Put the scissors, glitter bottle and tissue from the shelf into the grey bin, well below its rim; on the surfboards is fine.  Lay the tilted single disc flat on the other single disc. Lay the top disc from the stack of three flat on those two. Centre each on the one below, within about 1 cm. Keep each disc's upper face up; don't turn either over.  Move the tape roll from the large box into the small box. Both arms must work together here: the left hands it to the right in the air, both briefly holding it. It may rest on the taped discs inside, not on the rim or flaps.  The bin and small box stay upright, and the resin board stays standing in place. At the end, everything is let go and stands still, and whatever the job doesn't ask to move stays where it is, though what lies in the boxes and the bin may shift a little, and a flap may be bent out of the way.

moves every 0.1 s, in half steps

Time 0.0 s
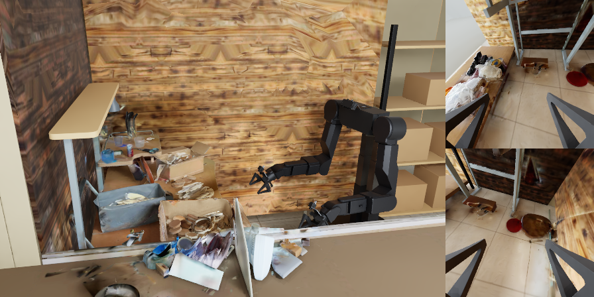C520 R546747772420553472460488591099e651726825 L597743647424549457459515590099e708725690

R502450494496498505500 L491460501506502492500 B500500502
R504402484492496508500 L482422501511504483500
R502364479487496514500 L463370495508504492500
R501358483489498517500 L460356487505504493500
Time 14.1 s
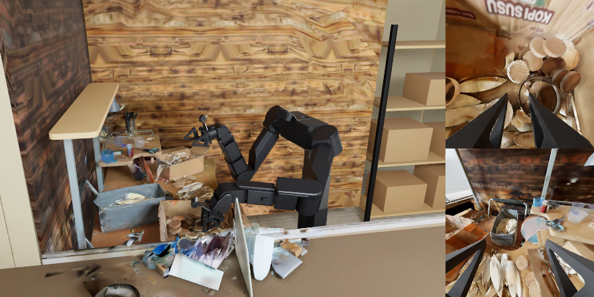C520 R459651705414520454453500588099e525712752 L482701586451587503477484596035e583656580

L493522510
L494516508
L493514506
L494518508
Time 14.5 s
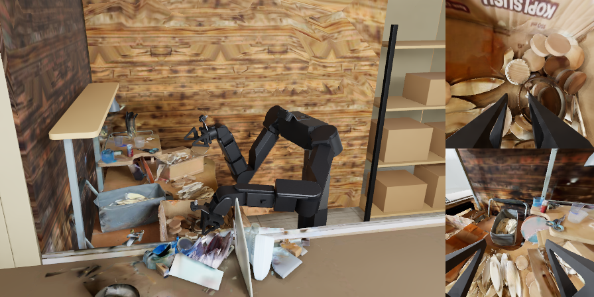C520 R459651705414520454453500588099e525712752 L481704587451587504477483596035e583657581

L494520508
L494516508
L492516508
L494512508
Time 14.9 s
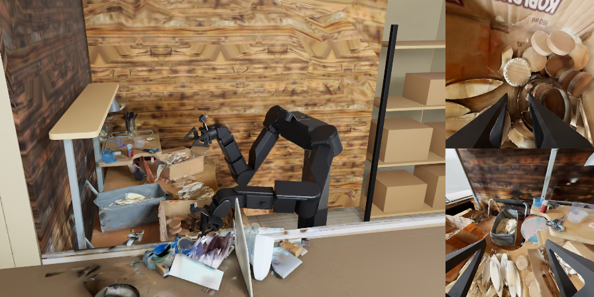C520 R459651705414520454453500588099e525712752 L481706587450587504477483596035e582658581

L497510507
L498506506
L498506506
L498504506
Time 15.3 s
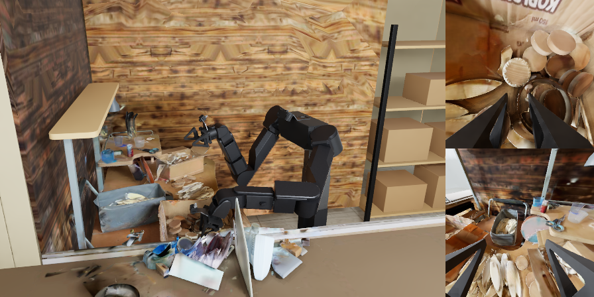C520 R459651705414520454453500588099e525712752 L480707587450587504477483596035e582659582

L498504506
L498504504
L498504504
L498504504
L498504504
L498504504
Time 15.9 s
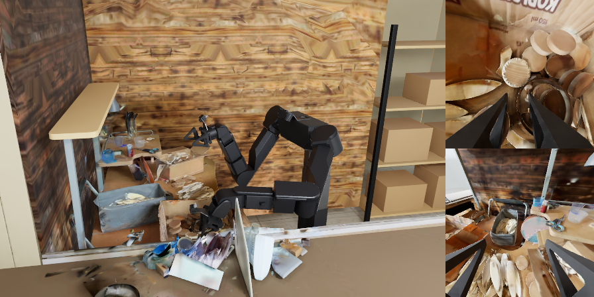C520 R459651705414520454453500588099e525712752 L480707588450587504477483596035e582659582

L498504504
hold
hold
hold
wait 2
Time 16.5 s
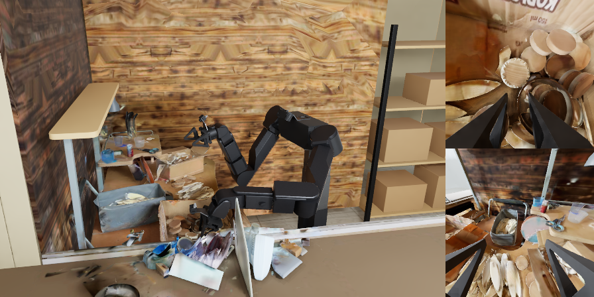C520 R459651705414520454453500588099e525712752 L480707588450587504478483596035e581659582

L502500501502500501465
L502500501502500501465
L500498500502500501479
L501494498502500501492
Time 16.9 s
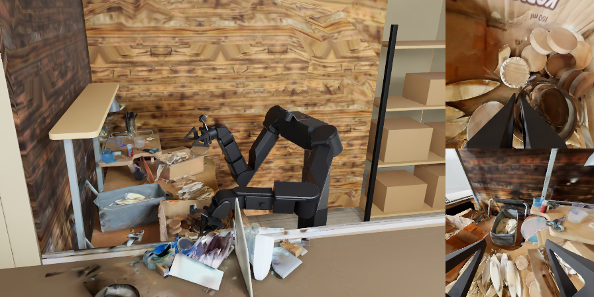C520 R459651705414520454453500588099e525712752 L480708588451587504478483596008e581659582

L499494497500500500492
L499494497500500500493
L499494497
L499494497
L498494499
L499494497
L499494497
L499494497
L499494497
L499494497
L499494497
L499494497
L500496500
L500496500
L500496500
L500496500
L500496500
L500496500
L500496500
L500496500
L500496500
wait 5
R503500497505492498460 L500468500
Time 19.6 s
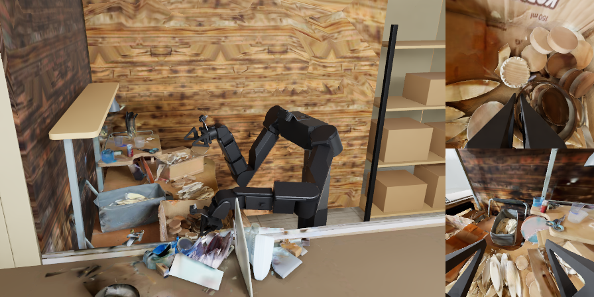C520 R459651704415521452451500587092e525712753 L481708588452587505478483596008e581659582

R508500492508484497460 L502438501
R506494501510484498460 L497414501
R501488507508490501466 L501432494
R498486504507490503481e472476545 L501436492
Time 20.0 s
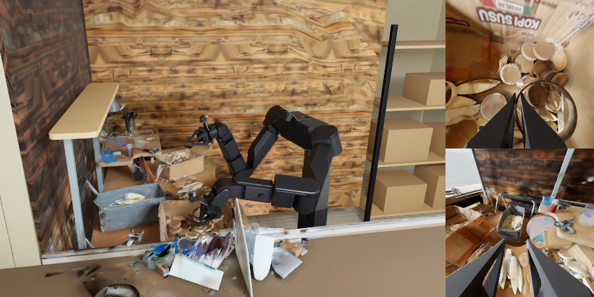C520 R462652702420525445443498582036e523711756 L480696589451587505479483596008e581654581

R503492499507484499494e470472555 L507434494
R501492503513484499500 L502416494
R499492502509490499500 L499430493
R500494496508488501500 L498440506499504506493
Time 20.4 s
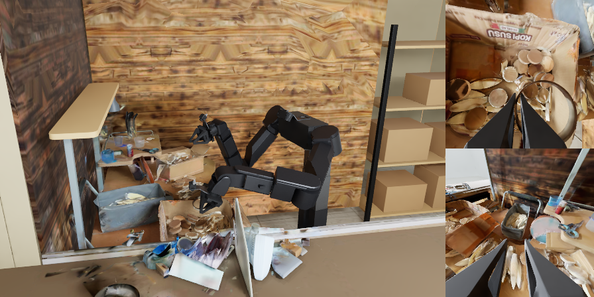C520 R464651701428529437433495574029e518706764 L480683590451587505479483596008e581648580

R505496493510482498500e472464555 L500442520500510504493
R500494500512484498500e464452569 L497426527499512506493
R495492507512492503500 L495438517499508506493
R499496497509488499500 L490460535499516508493
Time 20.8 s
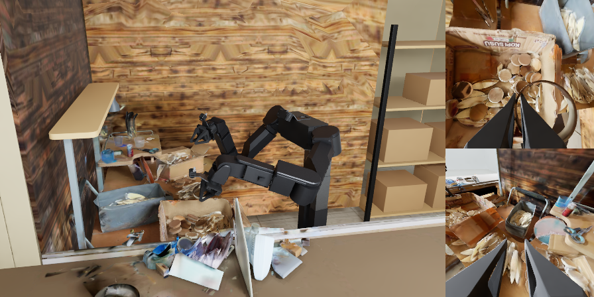C520 R465651701435534432426492567029e514701773 L480673593450586508485483597008e581644580

R507498490510480496500e474454550 L487478560499524506493
R501494498512482498500e468442565 L486480568501526507493
R497494507514484502500 L480480576501530509493e479488508
R503498497512480497500 L480484578500530511493e476486509
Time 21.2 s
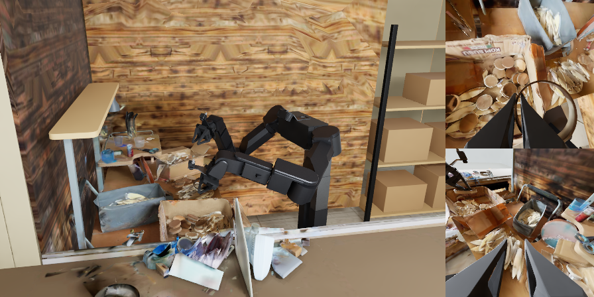C520 R468651699447539425416490554029e510694781 L478670604448583518503481598008e579644580

R501498494510482496500e477444544 L483490565497526507493
R496494500512484498500e473430558 L485496572499528506493
R498498506517484501500 L482496577499530508493
R498496499512484498500 L484498569499526506493
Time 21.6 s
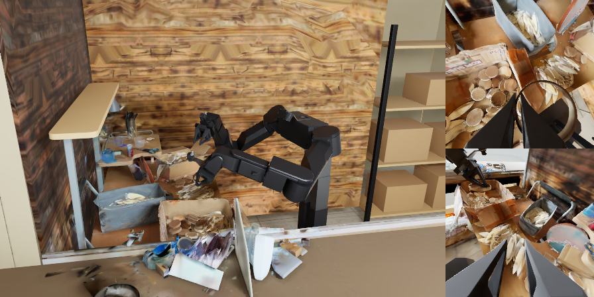C520 R470651697462547420408489538029e506683789 L475667619447580528525484595008e574643583

R502496494510482496500e480442531 L483498571499526506493
R502496496512480497500e479430539 L482498573499528506493
R492496508514486502500 L483498565499524506493
R496496500510486498500 L481496564501524507493
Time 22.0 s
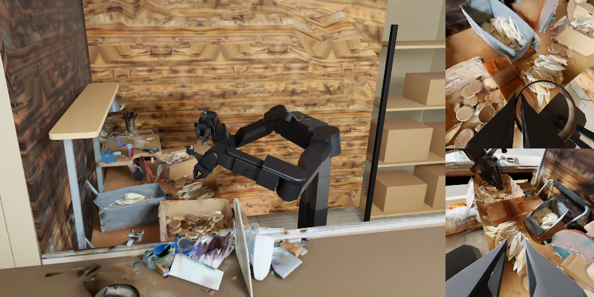C520 R472650695473553419404488525029e503675792 L472667631449578536542486590008e569644586

R504502495511480494500e484446517 L481494566501526507493
R500494496510484498500e482436521 L479496559500522504493
R491494507513486501500 L480496563499524506493
R500498500511480496500 L479494565499526508493
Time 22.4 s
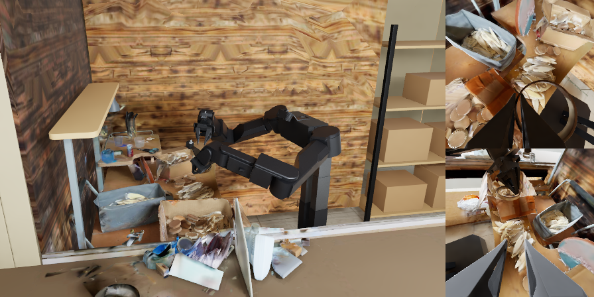C520 R476651693489559420401490506029e500666794 L470665645454575546561489578008e562644591

R497500497510486496500e485448504 L479496559499522506493
R499494493510484496500e482438506 L480496563499524506493
R502496501514480497500 L479496565499526506493
R490496502510486498500 L478498558500522504493
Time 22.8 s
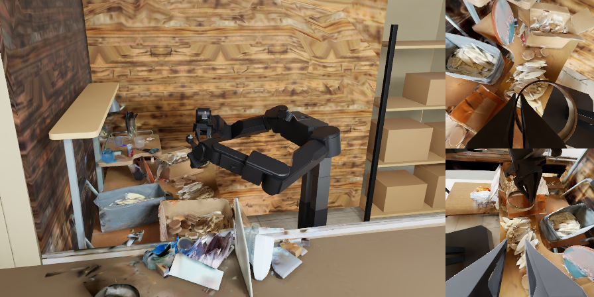C520 R478651692502565424401493491029e497657793 L467664658460573555576493565008e554643597

R495498496510484496500e486450496 L479496560499522506493
R504496491510480496500e483438493 L480496557499522506493
R497492497511486500500 L478498556499520506493
R492496503505496498500 L481500533499510502493
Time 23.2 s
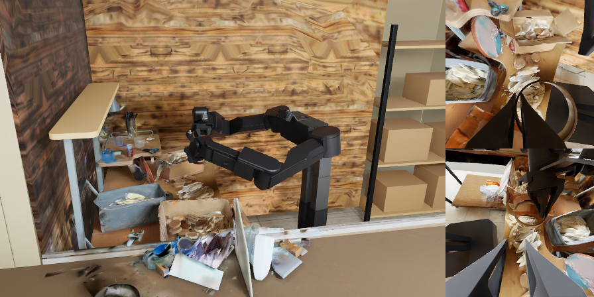C520 R479650691513569429402496478029e494649791 L464663670466571561585496552008e547642604

R496500500505494498500e497460501 L486502522497508501493
R502496496505490498500e496448500 L489500521498510504493
R492494503506494501500 L488498529499510502493
R491494507504498500500 L488500528499508502493
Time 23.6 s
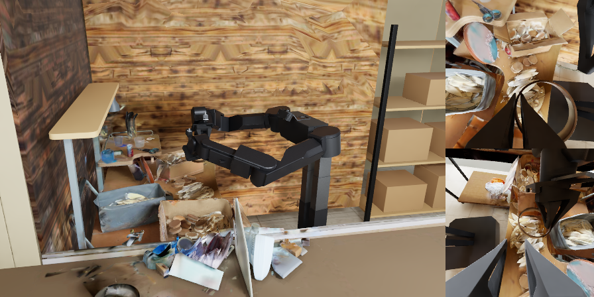C520 R481651690519571432404498471029e493643790 L463662675469571563589498545008e544641608

R491500505503498499500e500464504 L490500519499506502493
R495494502502496501500e500456504 L492502514499506502493
R490492509506498502500 L490502513
R490494509 L490502518499504502493
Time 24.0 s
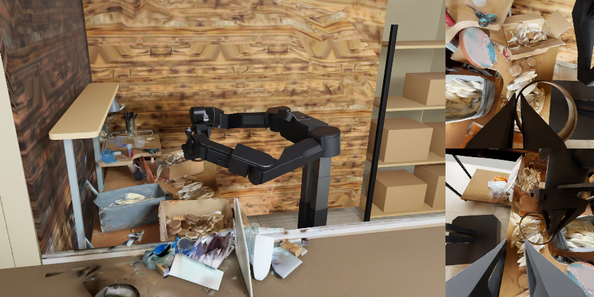C520 R481651689522572434405499468029e493638790 L462662678471571565591499542008e542640611

R494498504503498499500 L492500518499506502493
R497496503e501464503 L493500512
R493494501e502464505 L493500506
R492492508 L496502500
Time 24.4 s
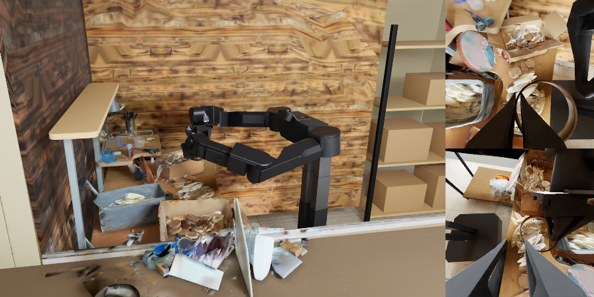C520 R482651689524573436406500465029e493635789 L462662680472570565592500539008e540640613

R489496511 L497502501
R490494509
R492494509
R492494509
R492494508 L498502504
R492494508
R492494508
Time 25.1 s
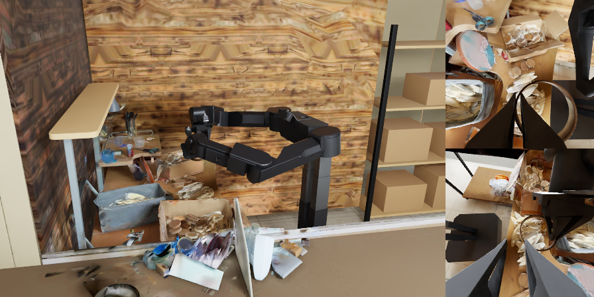C520 R481651689523573436406500466029e493635789 L462662680472570565592500540007e540640613

R492494508
R492492508
R492492508
R493494506
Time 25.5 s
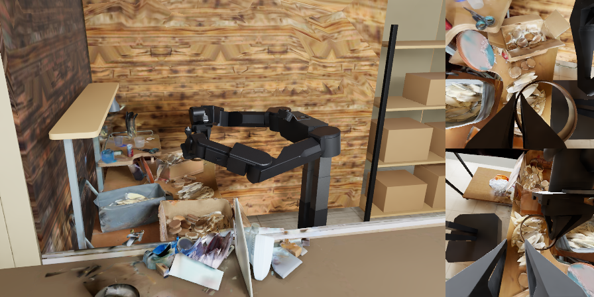C520 R481651689523573436406500466029e493635790 L461662680472571565592500540007e540640613

R494494504
R493494506
R493494506
R494494504
R494494504
R496494505
R496494505
R496494505
R496494505
R496494505
R496494505
R497494503
R497496501
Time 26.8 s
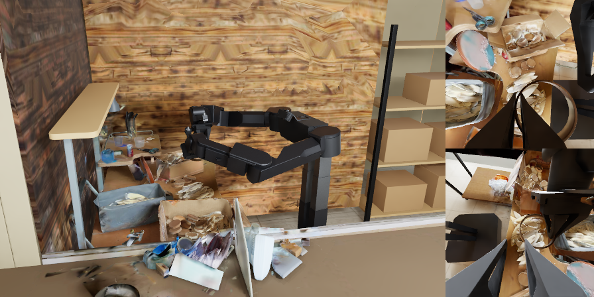C520 R481651690523573436406500466029e493634790 L461662680472571565592500540007e540640613

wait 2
R499514482506502501500
R501528468510502502500
R506534459511498505500
R515532459508494501500e488488462
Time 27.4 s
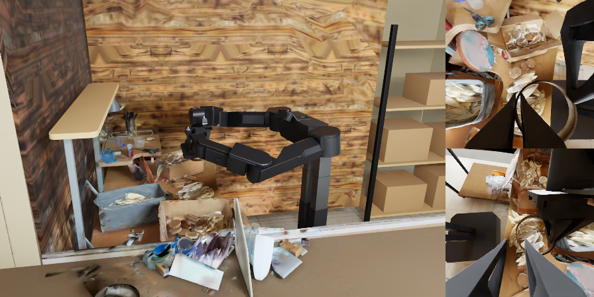C520 R480654687520576438405500468029e492634787 L461662680472571565592500540007e540640613

R511528468506496500500e492486473
R505524478506498502500
R508512482
R510516482
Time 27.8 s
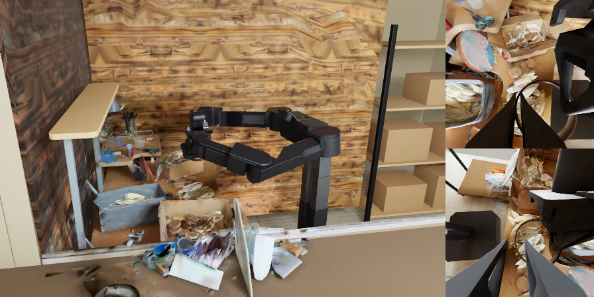C520 R480657683520578440405500468029e491633784 L461662680472571565592500540007e540640613

R510520482
R513524479
R513524479e494498482
R515528480e494500482
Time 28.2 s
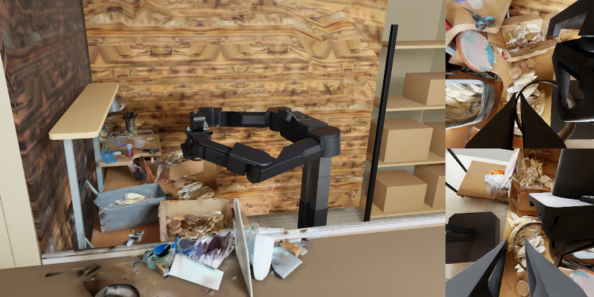C520 R481659681520577440405500468029e491633783 L461662680472571565592500540007e540640613

R512524488
R510510487
R509510489
R511508489
R511508489
R509508489
R511508489
R510508491
R510508491
R510508491
R510508491
R510508491
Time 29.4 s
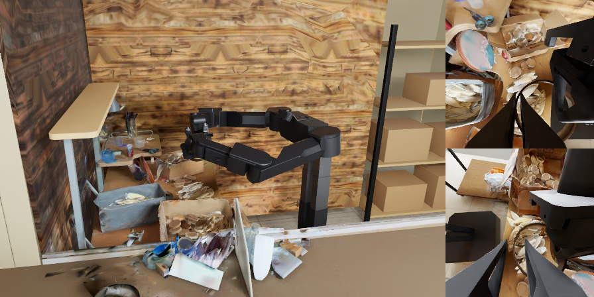C520 R481660680520578440405500468029e490633782 L461663680472571565592500540007e540640613

R508508492
R504506495
R503504497
R503504499
R503504499
R503504499
R503504499
R503504499
hold
R503502499
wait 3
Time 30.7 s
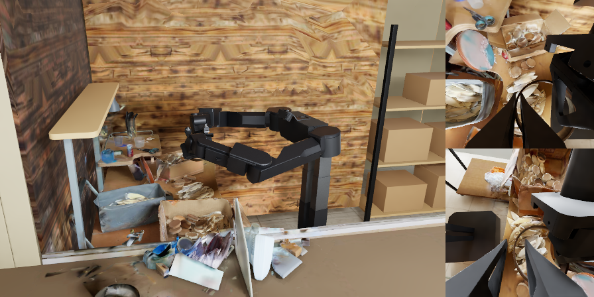C520 R482661679521578441406500467029e490633781 L461663680472571565592500540007e540640613

R501502498500500500471
R503502499500500500471
R502502501500500500485
R499502502501500498493
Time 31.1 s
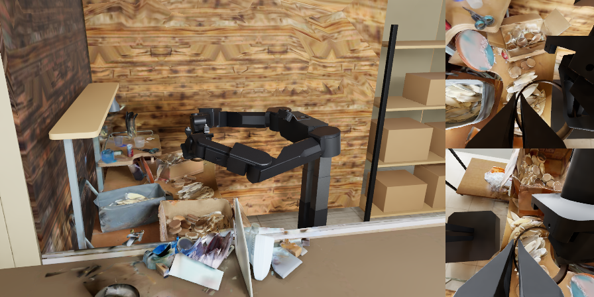C520 R482661679520578441406500467006e490633781 L461663680472571565592500539007e540640613

R499502502501500498494
R499502502501502498494
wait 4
L500498500500500500516
L501498498500500500516
L500500500500500500513
hold
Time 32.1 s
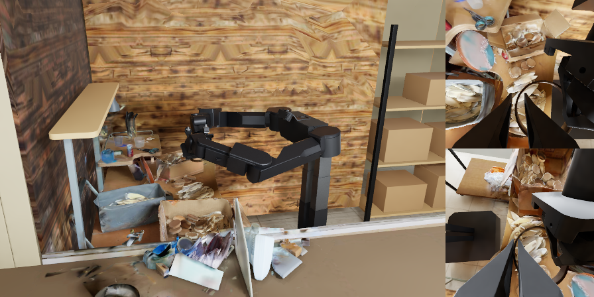C520 R482661679520578441405500467006e490633781 L461662680472571565592500539021e540639613

hold
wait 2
L505490489
L509478478
L512468472
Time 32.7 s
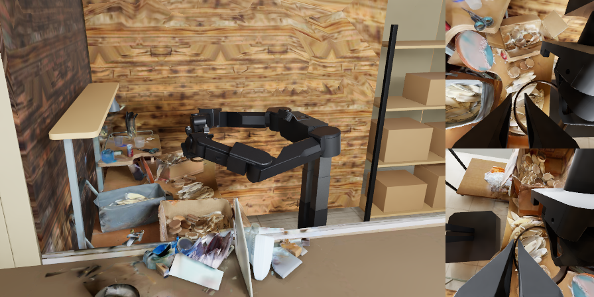C520 R482661679521578441405500467006e490633781 L462661680473571565592499539021e540639613

L511466463
R485500524499508502494 L509470465
R468504550499518502494 L509474473
R456506568499524502494 L509478478
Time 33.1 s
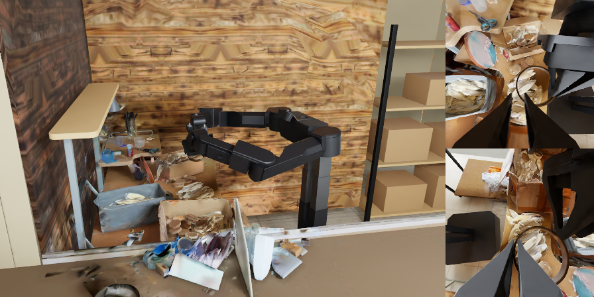C520 R479662684517578440404501474006e492633786 L464656674473571565592499540021e543636609

R455506570497524501494 L512494497498496506540
R459502565497522501495 L516512520498492510540
R460502563498522504495 L524522534498494510537
R457500564498524504495 L528538542499496506518
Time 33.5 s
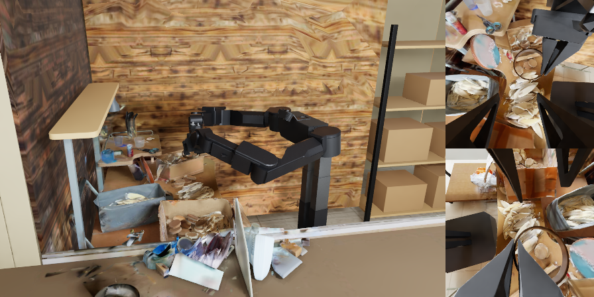C520 R471664696508578437401501489006e496634797 L465657678464570561589506546067e545638607

R459500565497524501495 L525542543498494506508
R457500564497522503495e529514549 L524540541498494506500
R456502566498522504495e530514548 L525538543499496508500
R456502566497524501495 L523544543498494506500
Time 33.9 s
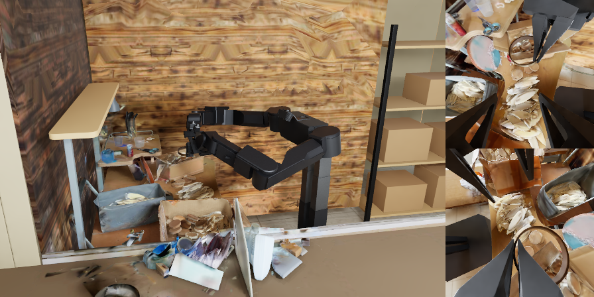C520 R464666708499577436400501503006e501636806 L467662686454568557584512553071e545645607

R456500568498524504495 L524548545498496504500
R453498569498526504495 L524546550498496506500
R452500571497526501495 L524544556498496506500
R453500569497524501495 L528542562498498506500
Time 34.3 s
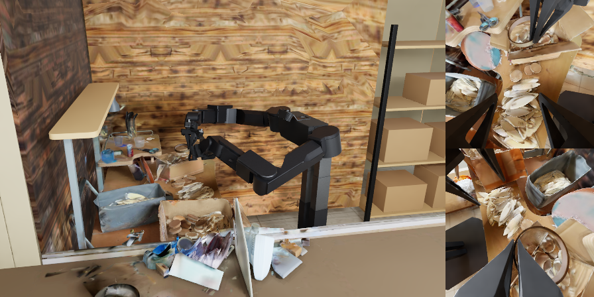C520 R458666719490576436401501517006e507636813 L469669692446567552579517559071e545651609

R447504573499526502495 L527542564498498506500
R446504575498528504495 L527544559499496506500e491552531
R450504572499526502495 L527544559500498504500e491552531
R456518566499522502495 L530548567500496504500
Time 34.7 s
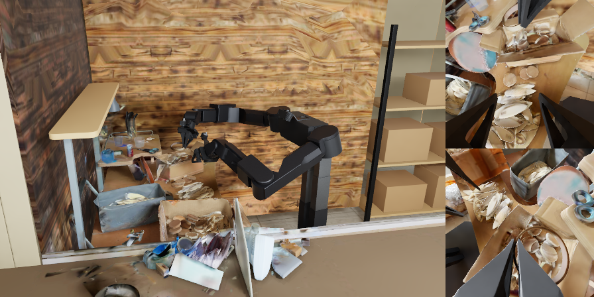C520 R450669730480575437405500531006e511636818 L471676701439564547573523564071e543659614

R459530556499520502495e518516519 L526548567497492507500
R473528543500516500495e513516514 L529540558
R481526529499512502495 L528546557499500502500
R484526522498506504495 L512548549499492508500
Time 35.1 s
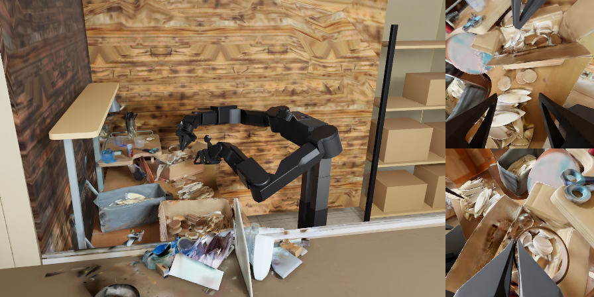C520 R447675736475574438408501538006e513638820 L472682709432560542567529568071e540665621

R490524519 L519548552
R488530517 L515550548501502498500
R487528514501506503495 L493542525
R492534514 L489548521
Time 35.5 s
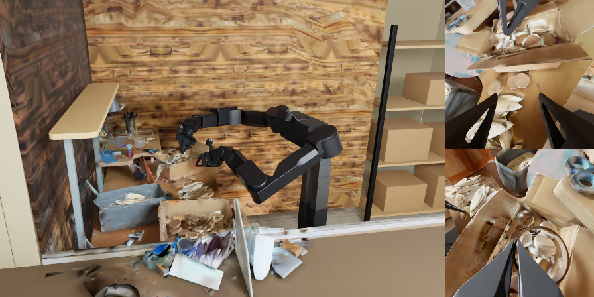C520 R446680736474573437408501539006e513640820 L473689717430558542567530568071e539669627

R494522515 L496542514
R493518512 L493534510
R491516511 L492530509
R493520512 L493534510
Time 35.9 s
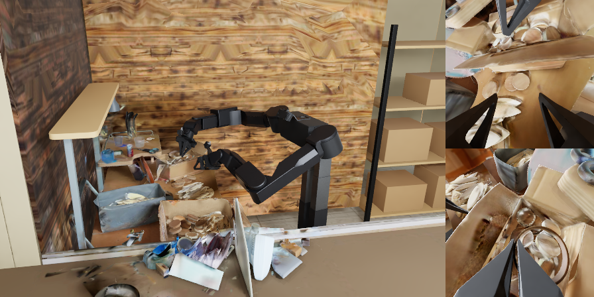C520 R446683736474573437408501539006e513641820 L471692718430558542566530569071e539671629

R493518512 L496532509
R493516512 L496528509
R491516511 L497526507
R491516511 L498528510
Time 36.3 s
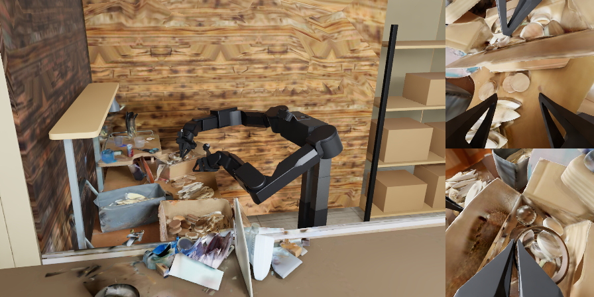C520 R446685737474573437408501539006e513641820 L469696719431559542566529569071e538672630

R491516511 L498528510
R493512510 L499522506
R493510510 L504518506
R492506508 L505514504
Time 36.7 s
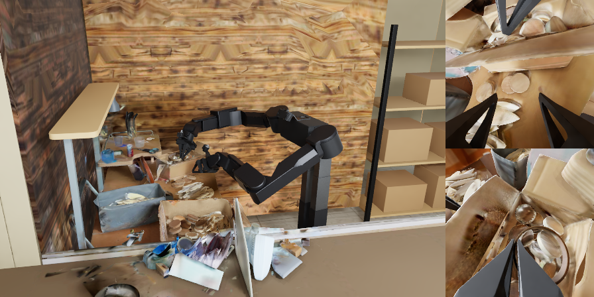C520 R446686737473573437408501540006e513642820 L468697720431559542566529569071e538672631

R492506508 L505514504
R493506510 L505514504
R493506510 L505514504
R492508509 L503510503
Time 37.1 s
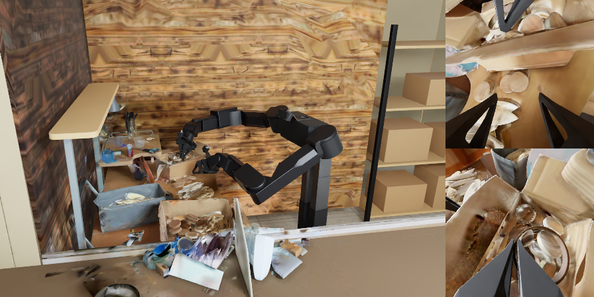C520 R446686737473573437408501540006e513642820 L469698720431559542566529569071e538673631

R494506508 L501502503
R492506508
R494506508
R494506508
R494506508
R494506508
R494506508
R494506508
R495504507
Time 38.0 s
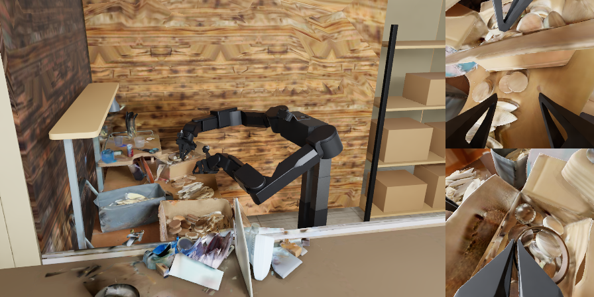C520 R446687737473574438408500540006e513642820 L469699720431560542567529569071e538673632

R493504506
R495504507
R494504508
R494504508
R495504507
R495504507
R495504507
R495504507
R495504507
R496504505
R497502503
hold
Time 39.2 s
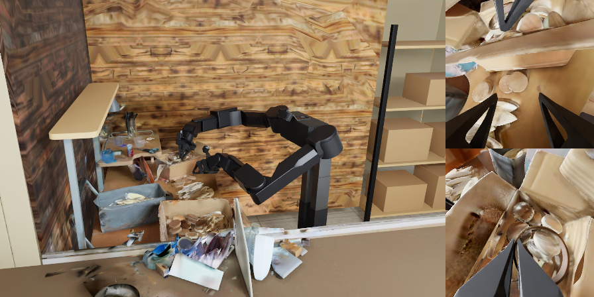C520 R445687738473574438409500540006e513642820 L469699720431560542567529569071e538673632

hold
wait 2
R500498500500500500517
R500498500500500500517
R500498500500500500514
